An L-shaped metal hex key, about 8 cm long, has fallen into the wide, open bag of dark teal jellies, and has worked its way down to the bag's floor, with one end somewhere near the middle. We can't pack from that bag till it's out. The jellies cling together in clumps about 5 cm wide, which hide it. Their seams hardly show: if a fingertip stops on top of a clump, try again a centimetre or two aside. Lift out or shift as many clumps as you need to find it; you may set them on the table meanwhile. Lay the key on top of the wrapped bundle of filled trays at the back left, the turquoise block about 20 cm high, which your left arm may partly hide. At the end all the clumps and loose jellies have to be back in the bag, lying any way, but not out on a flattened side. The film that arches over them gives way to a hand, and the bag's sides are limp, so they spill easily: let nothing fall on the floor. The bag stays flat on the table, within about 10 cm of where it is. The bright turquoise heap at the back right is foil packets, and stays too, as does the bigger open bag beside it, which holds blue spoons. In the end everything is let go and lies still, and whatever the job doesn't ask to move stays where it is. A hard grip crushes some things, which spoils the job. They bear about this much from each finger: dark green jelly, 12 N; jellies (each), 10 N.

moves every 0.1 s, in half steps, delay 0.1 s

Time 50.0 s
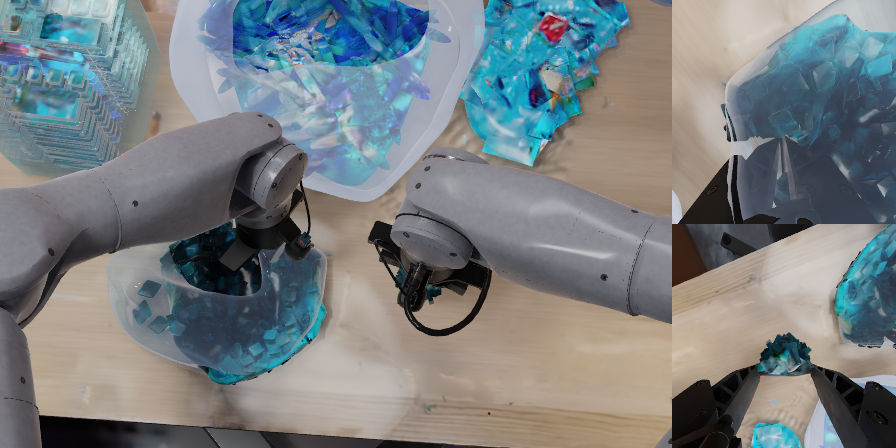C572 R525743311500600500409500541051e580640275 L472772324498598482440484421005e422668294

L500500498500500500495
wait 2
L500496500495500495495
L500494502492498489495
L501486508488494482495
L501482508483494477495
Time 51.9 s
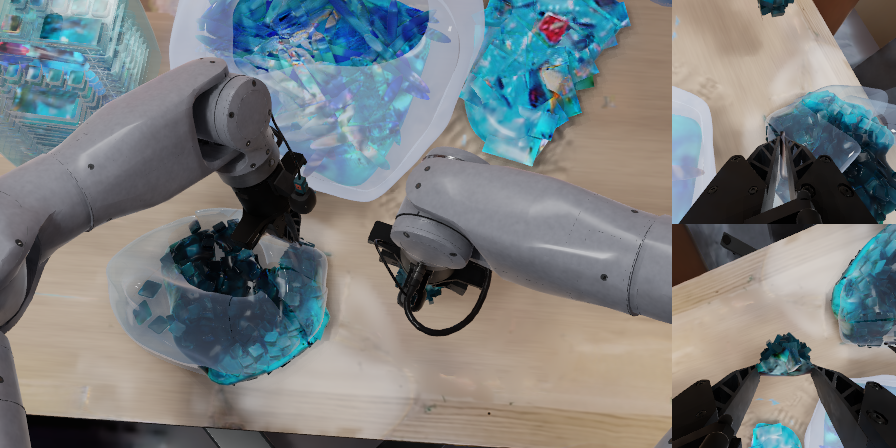C572 R525743311500600500409500541051e580640275 L483753326526592471456484412005e415664293

L443398543516484511495
L419400554518480507495
R487500505 L402400563520478507495
R471500509 L406398560519478505495
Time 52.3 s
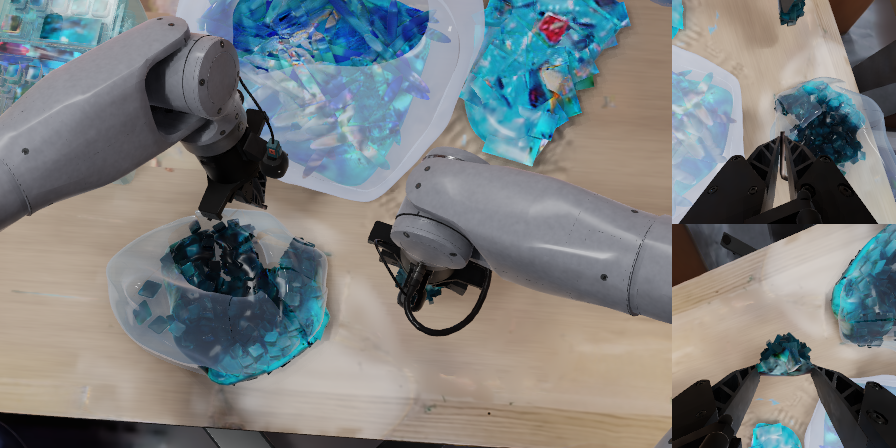C572 R524743312500600500409500541051e579640277 L468734335522596485468492405005e405652290

R442502517 L406400562519476505495
R421502523 L404404563518478507495e460442469
R409502525 L403424567518476507495e473452475
R407504528 L398442572516474507495
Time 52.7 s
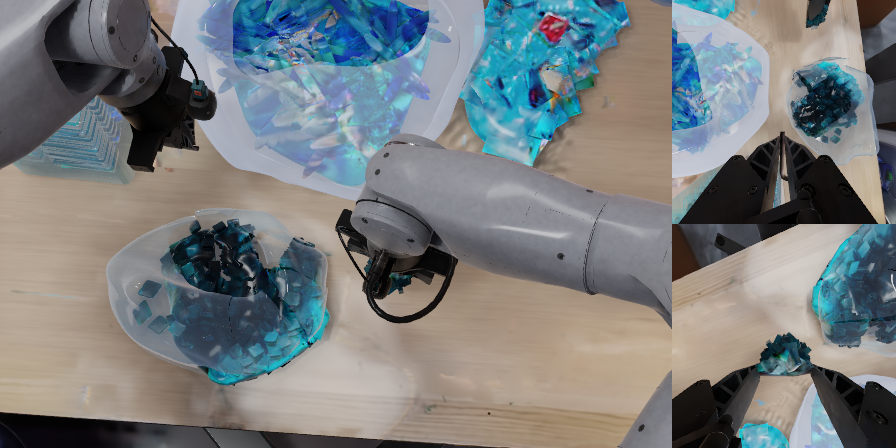C572 R511743316500600500409500541051e569642282 L449716348519598500484503401005e397643284

R407504526 L392468575514472508495
R407504526 L392484577512470510495
R409506523 L390500578510468510495
R411510523 L393508579510468508495
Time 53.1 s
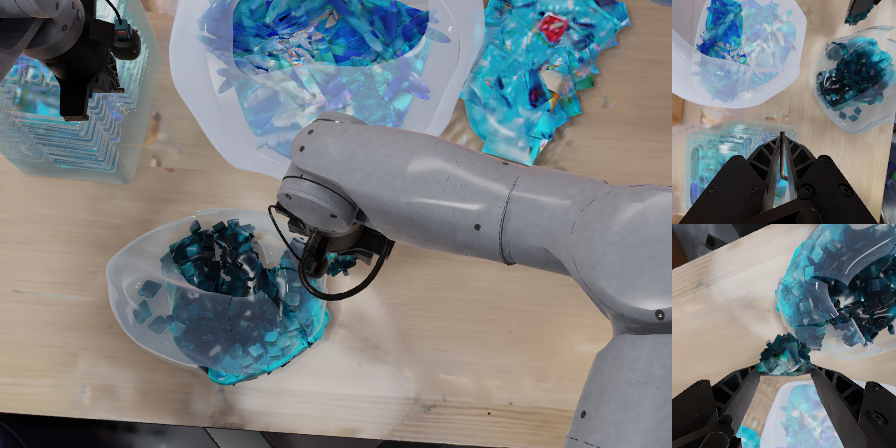C572 R494744322501600500409500541051e555646289 L427712363511599511504511401005e396641284

R422514519 L413524565507480505495
R432516515 L432534551503490504495
R439520513 L455532533
R441524511 L472524522
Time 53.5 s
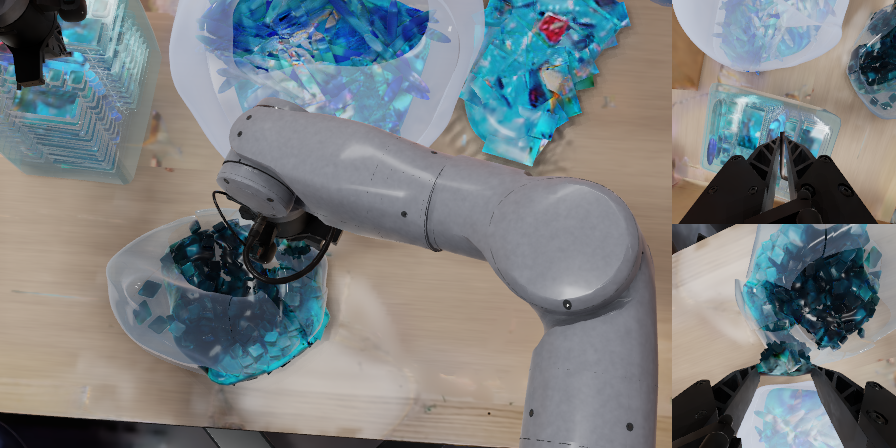C572 R481747327501600501409500541051e542650291 L412718374507599515513514402005e401644287

R454520507 L488512510
R466514502 L496502503
R482506501 L502498502
R491502498
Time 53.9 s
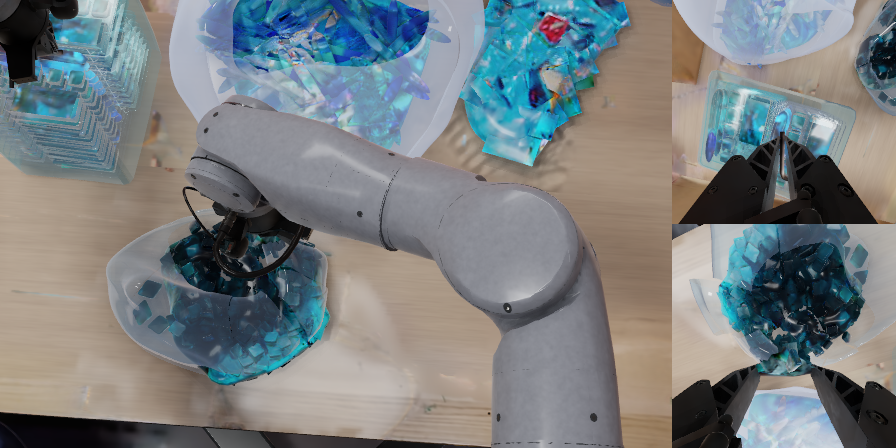C572 R475749328501600501409500541051e535653292 L411720375506599515514514402005e403646289

R495500497
R497500496
R497500496
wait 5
R500506500 L500502500
R502512498
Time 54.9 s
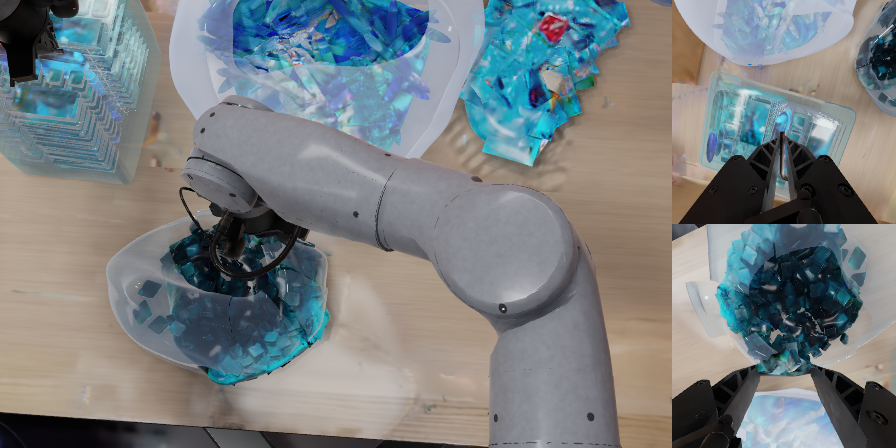C572 R474750328500600500409500541051e534654291 L411719375507599515514514402005e404646289

R506518497 L500502500
R508520499 L500504500
R510520498 L500504500
R508520499 L500506500
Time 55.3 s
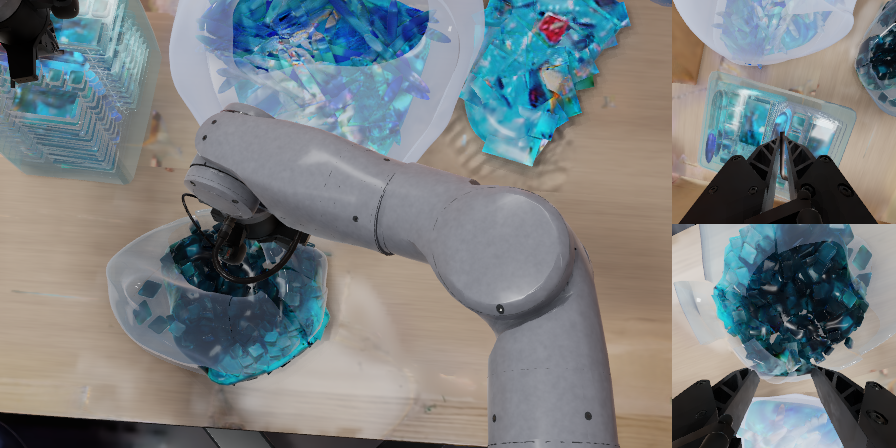C572 R474753327500600500408500540051e534656291 L411720375507599515514514402005e404646289

R508520500 L500504500
R507522503 L500504500
R505522503 L500504500
R502522502 L500506500
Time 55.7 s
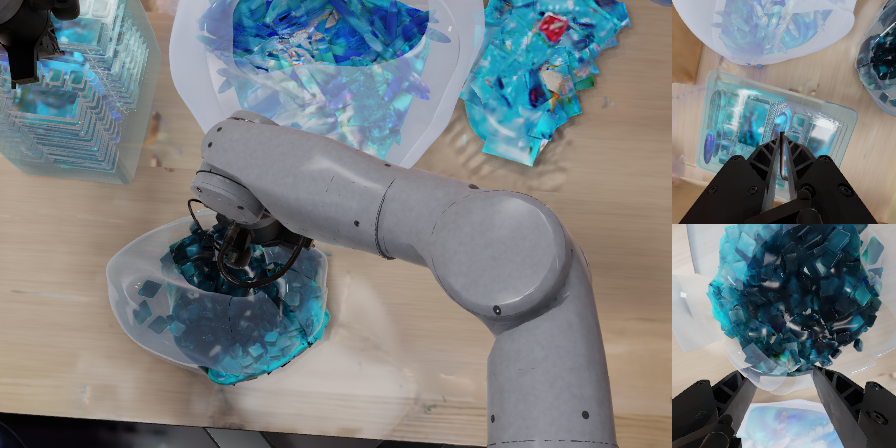C572 R475757327500600500409500541051e534658291 L411721375507599515514514402005e404647289

R502522502 L500506500
R503520504 L500506500
R503520504 L500504500
R503520506 L500504500
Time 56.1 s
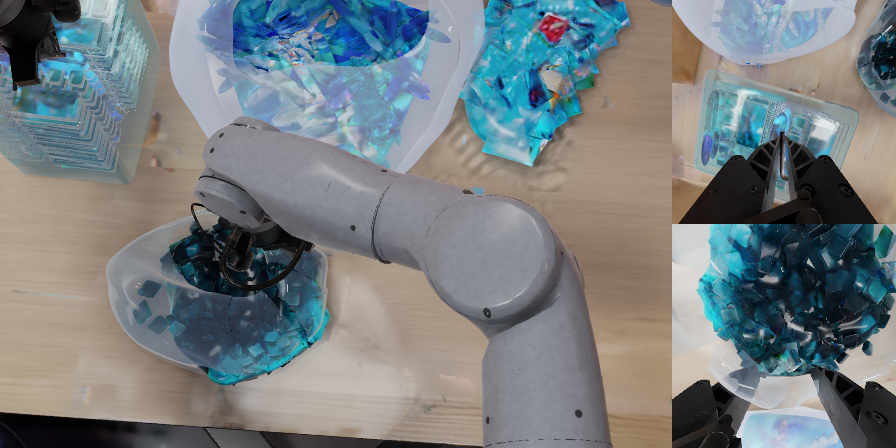C572 R475761327500600500409500541051e533660291 L411722375507599515514514402005e404647289

R503522504 L500504500
R502522498 L500504500e504492501
R501518496 L500504500e504490501
R501516496 L496504501
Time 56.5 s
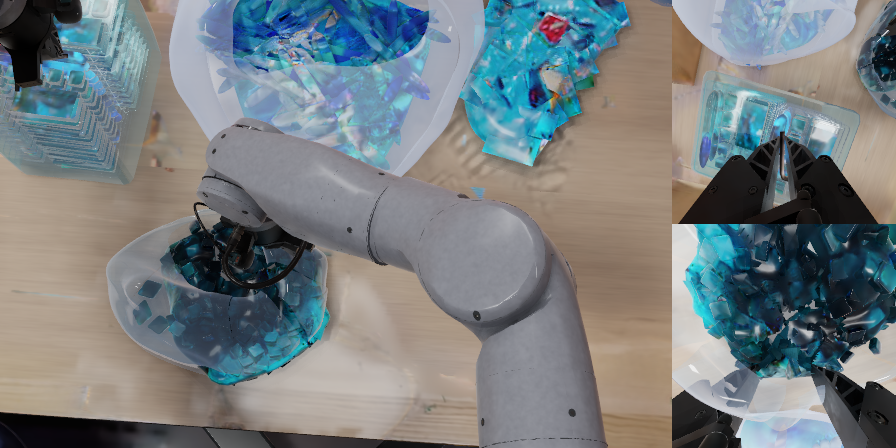C572 R475763328500600501409500541051e532662291 L411722375507599515514514402005e404647289

R501512496
R501510494
R501506494
R501506496
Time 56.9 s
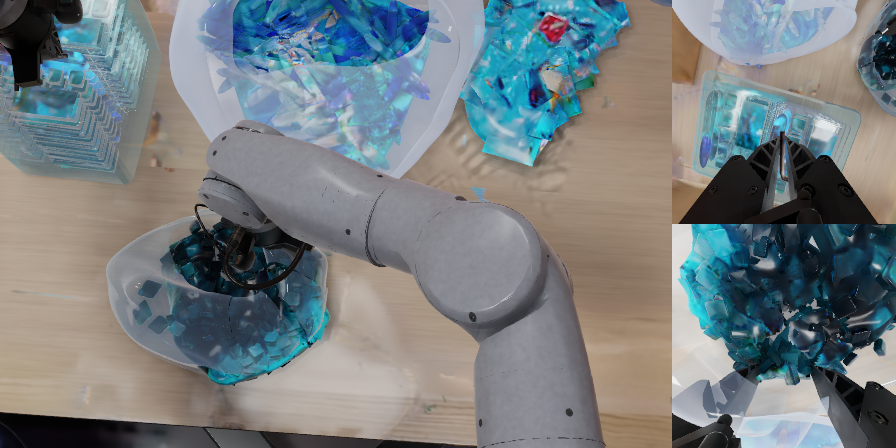C572 R476764328500600500409500541051e531663290 L411722375507599515514514402005e404646290

R501504496
R501504496
R501504496
hold
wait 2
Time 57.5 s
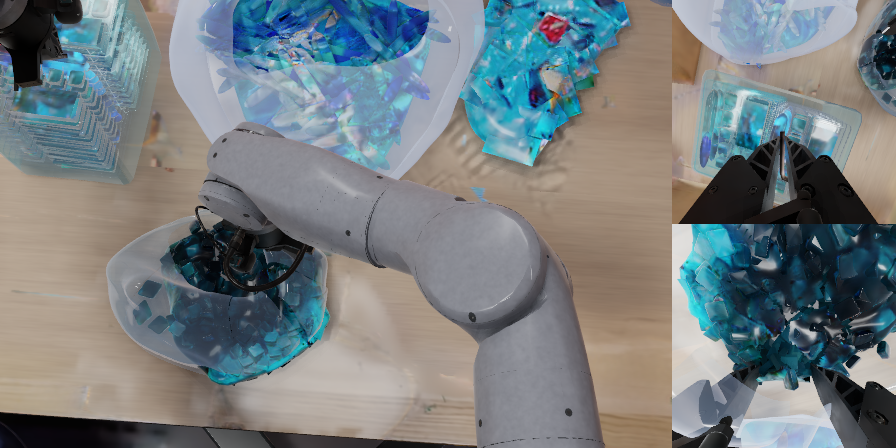C572 R476765328500600500409500541051e531662290 L411722375507599515514514402005e404646290

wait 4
R500498502506500497500
R500498502511500496500
R501496504521500492500
R501494504526500489500
R501492504528498487500
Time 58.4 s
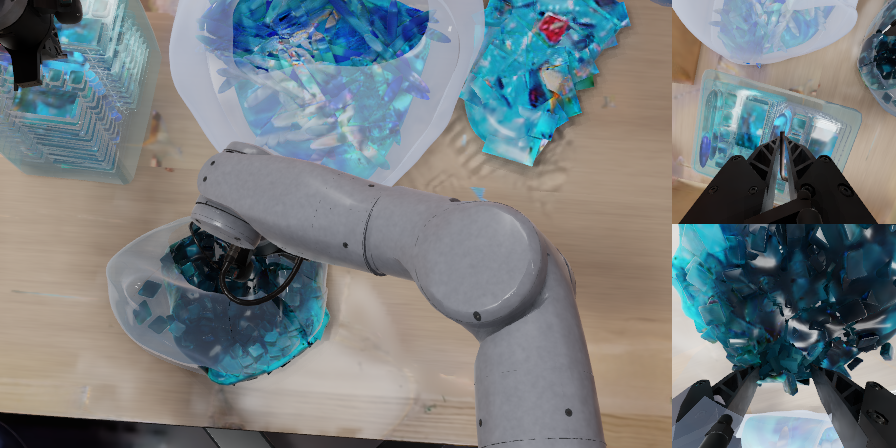C572 R476765328506599513409500542051e531661291 L411723375507599515514514402005e404646290

R499492504528498487500
R499494506530498486500
R497494505530498486500
R496494503530498488500
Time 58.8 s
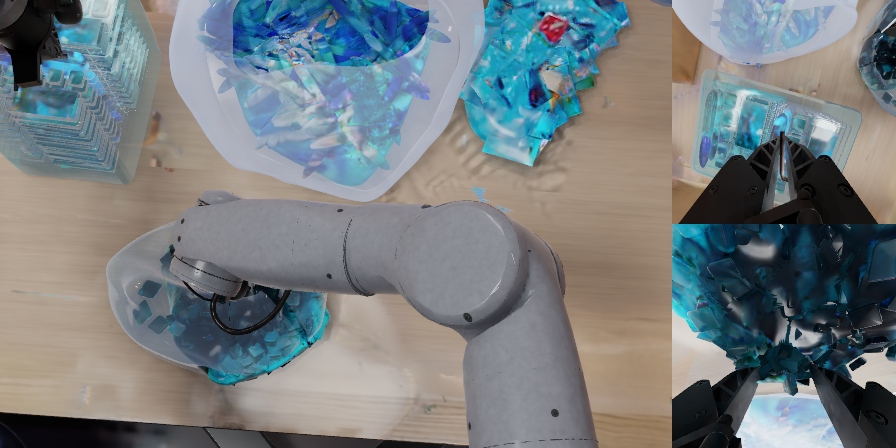C572 R477765328515593533409501541051e527659290 L411723375507599515514514402005e404646290

R496494503530498488500
R496496503522498490500
R496496503515498493500
R497496505509500496500
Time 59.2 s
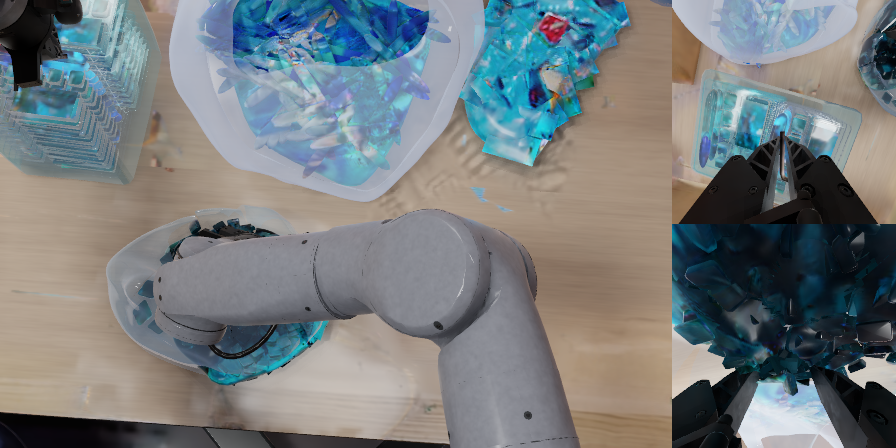C572 R476765328521586547409500540051e521659290 L411723375507599515514514402005e404646290

R499496504
R499496506e504506501
R501496508e506506501
R501496506
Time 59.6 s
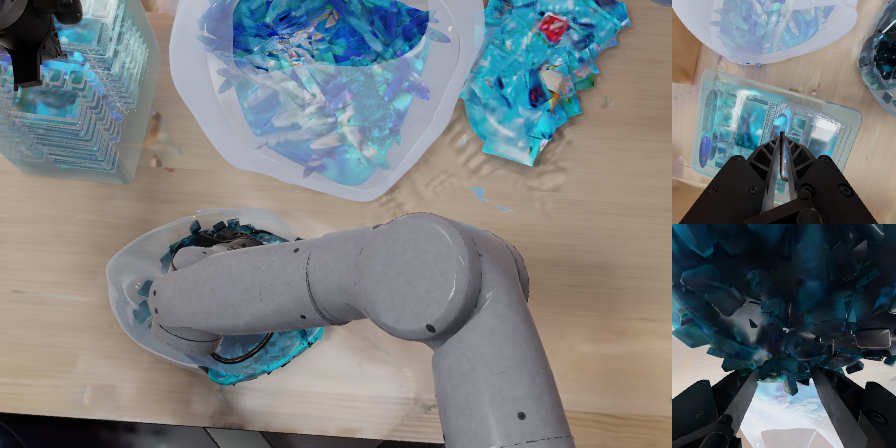C572 R476765328522585548408501540051e520660289 L411723375507599515514514402005e404646290

R501494508
R501496508
R501498504
hold
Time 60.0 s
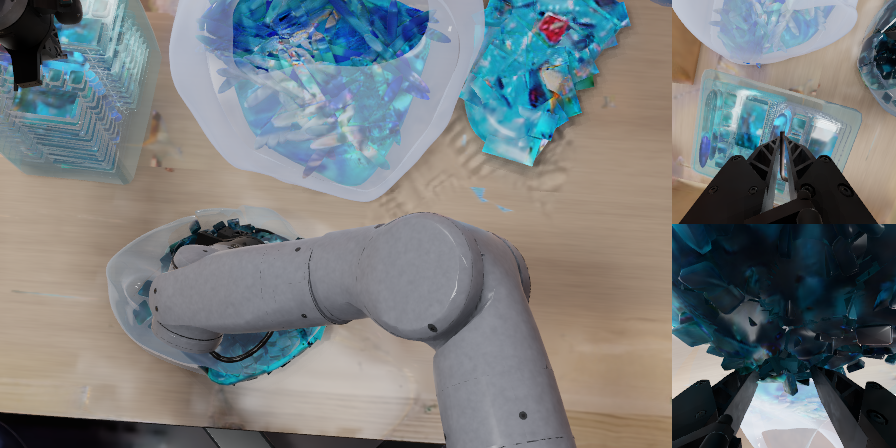C572 R476764328522585549409500541051e521660289 L411723375507599515514514402005e404646290

hold
hold
hold
R498500500498500500510 L500498500500500500520
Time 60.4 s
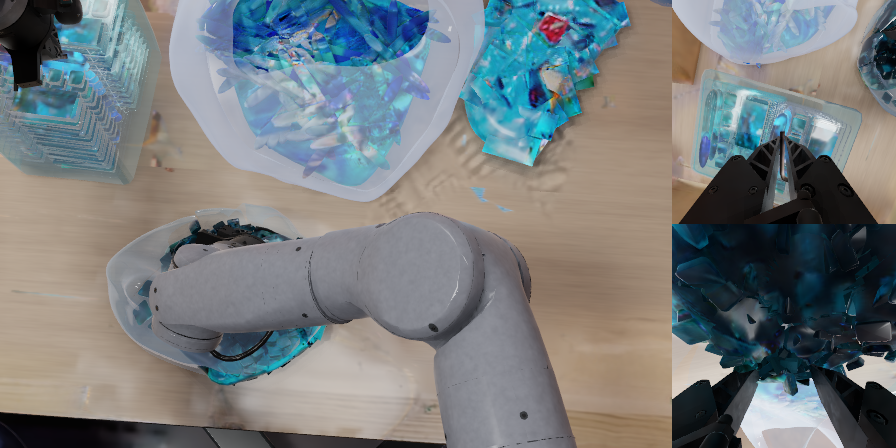C572 R476764328522584549409500541051e521660289 L411723375507599515514514402005e404646290

R496500501498500500510 L500498500500500500520
R498500500500500500507 L500496500500500500514
L500496500
L500496500
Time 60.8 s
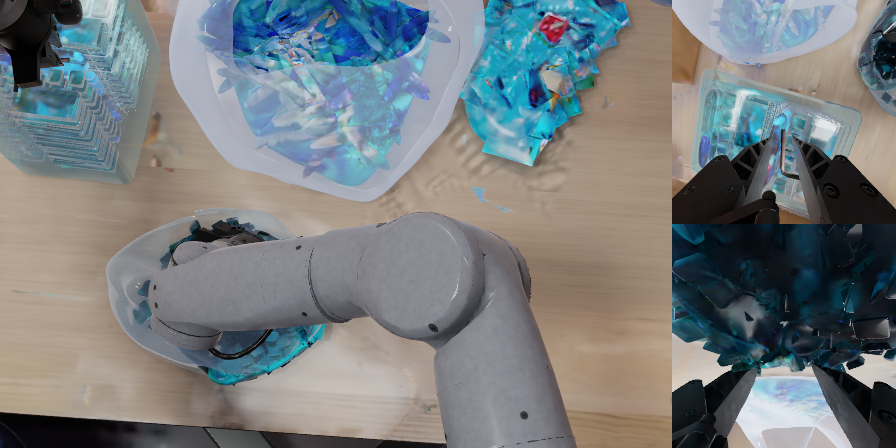C572 R476764329522585549409500541060e521660289 L411722375507599515514514402023e404646290

hold
R497492494 L502488498
R495482493 L501480496
R492462491e513484504 L502462491
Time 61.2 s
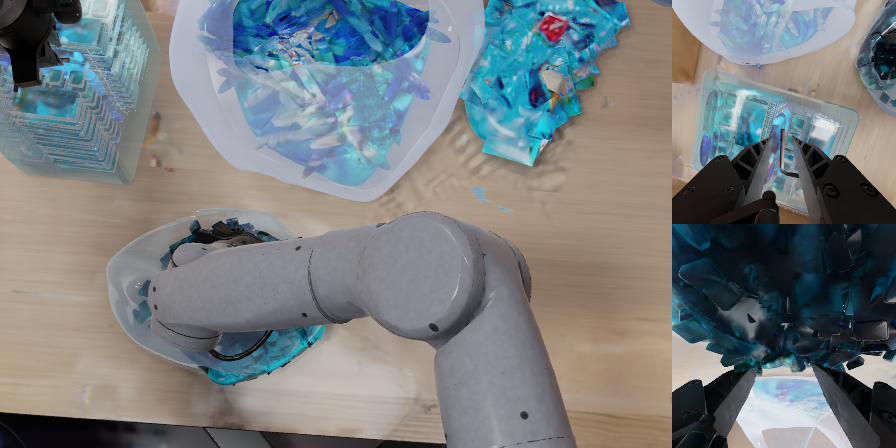C572 R476763328522585548409500541060e522659290 L411721375507599515514514402023e403645289

R492448489e517476505 L502450489
R493420487483500509500 L504442489
R496392489466500516500 L504442489
R500372502461504520500 L502456491
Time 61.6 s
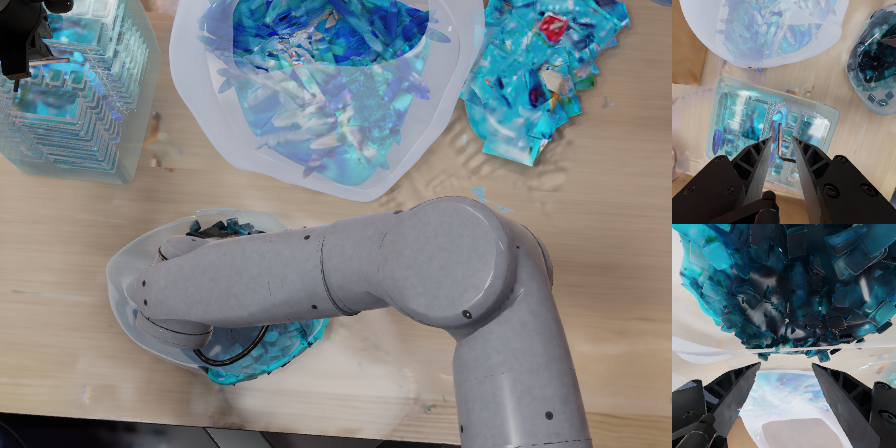C572 R474749323517592536408502539060e528652291 L412710372507599515514514402023e401640287

R502370502461504520500 L501468494
R501398504471502518500 L499486496
R501426508480502514500 L500494500
R503464506491502506500e509472496 Le504488499
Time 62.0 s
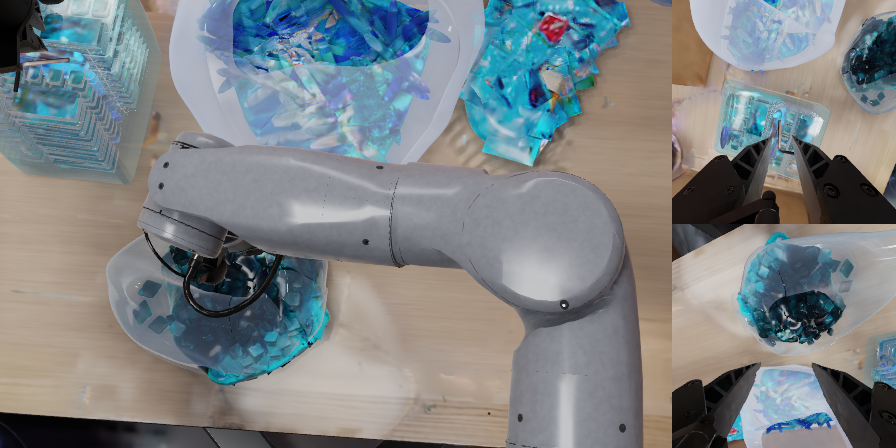C572 R473729322507599513408501540060e538643291 L412707371507599515514514402023e399637285

R501484508e497476496 Le504488499
R503496506 L498498500
L502498502
hold
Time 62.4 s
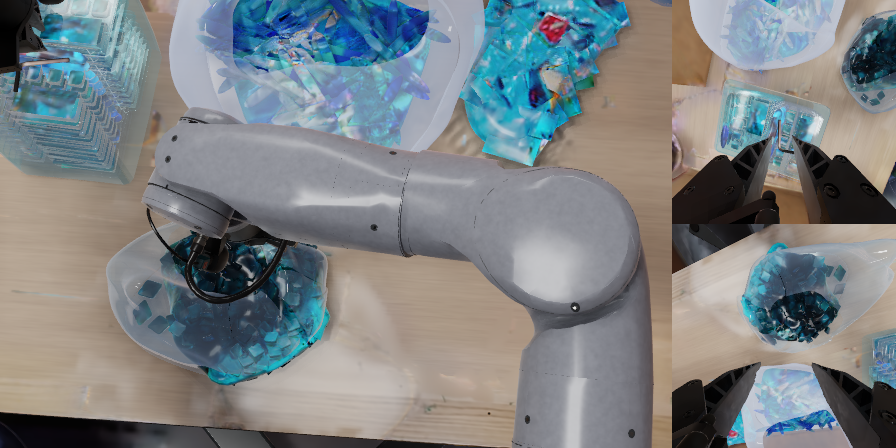C572 R474727323506599513409500541060e539640291 L412706371506599515513514402023e400636285

hold
hold
hold
hold
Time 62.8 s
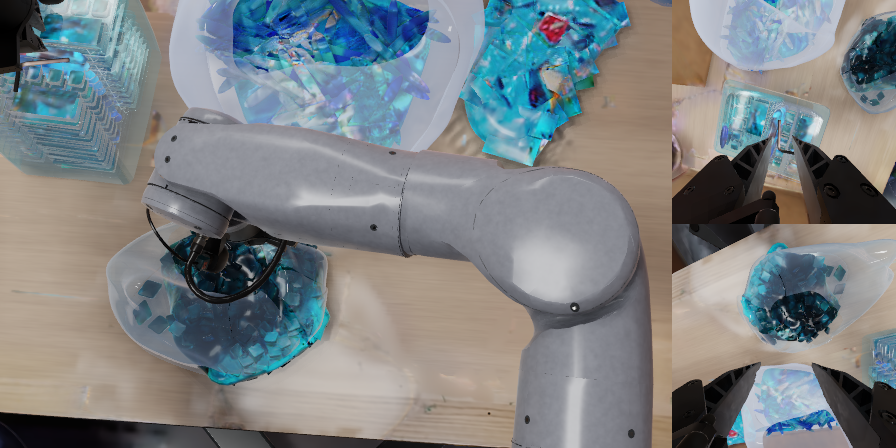C572 R474727323506599513409500540060e539640291 L412707371507599515514514402023e400636285

hold
hold
hold
hold
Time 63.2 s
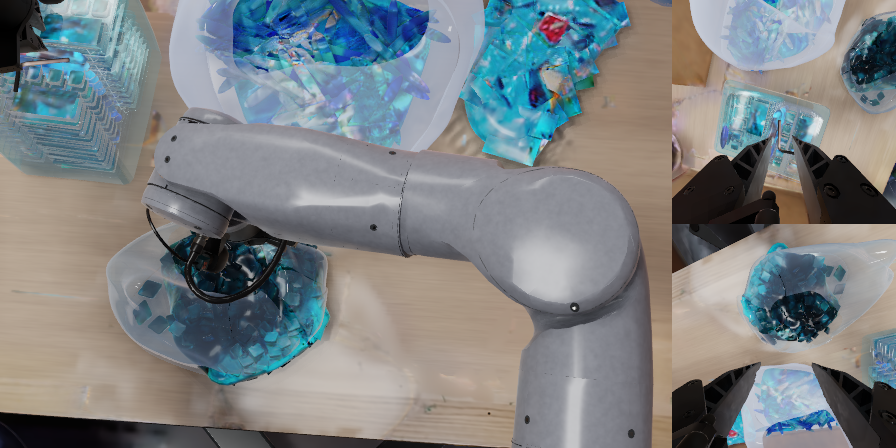C572 R474727323506599513409500540060e539640291 L412706371507599515514514402023e400636285

hold
hold
hold
hold
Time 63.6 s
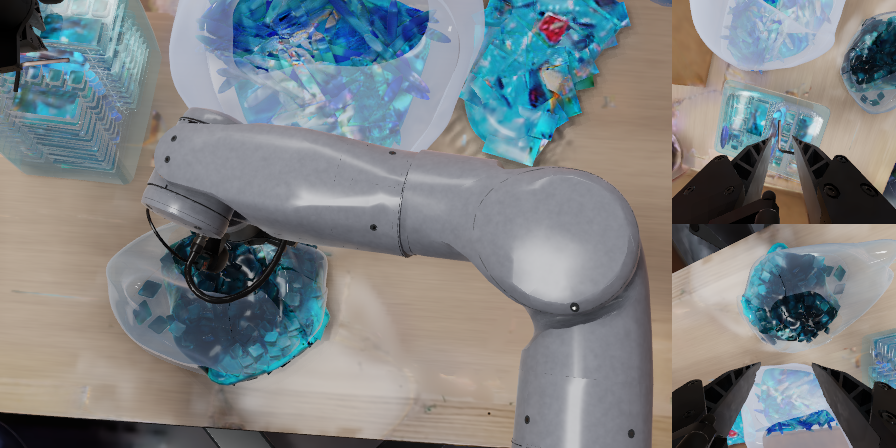C572 R474727323506599513409500540060e539640291 L412706371507599515514514402023e400636285

hold
hold
hold
hold
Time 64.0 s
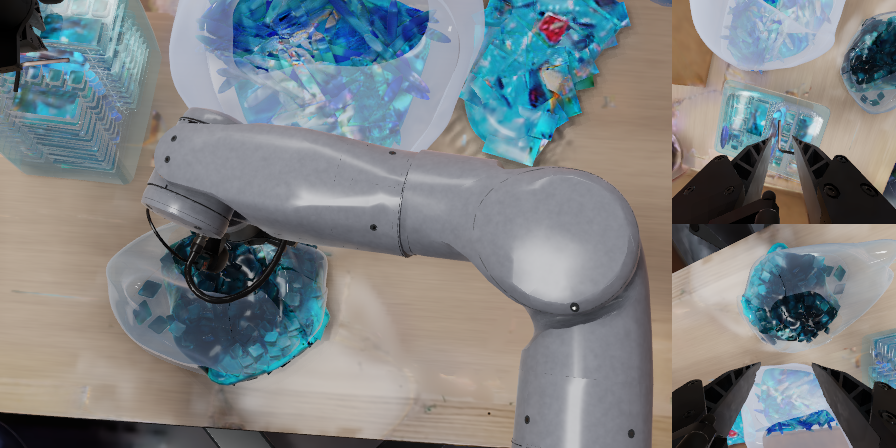C572 R474727323506599513409500540060e539640291 L412706371507599515514514402023e400636285

done
